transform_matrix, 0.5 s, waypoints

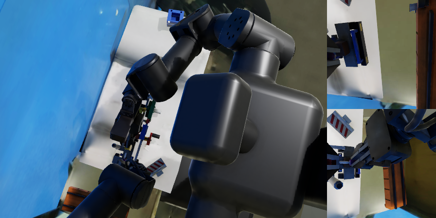R 269 66 167, -2 63 -77, 100 3 0, 8. L 260 141 104, 38 -16 -91, 92 2 38, 13. Camera 124 99 1150, 6 -18 -98, -95 -32 0
right matrix: -0.029 0.999 -0.018 0.269 0.772 0.034 0.634 0.066 0.635 0.004 -0.773 0.167; gripper: 0.008
left matrix: 0.045 0.924 0.379 0.260 0.987 0.018 -0.162 0.141 -0.157 0.382 -0.911 0.104; gripper: 0.013

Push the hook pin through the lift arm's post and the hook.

right matrix: -0.030 0.999 -0.030 0.269 0.766 0.042 0.642 0.065 0.642 -0.004 -0.766 0.162; gripper: 0.000
left matrix: 0.042 0.924 0.380 0.261 0.987 0.022 -0.162 0.141 -0.158 0.382 -0.911 0.104; gripper: 0.000
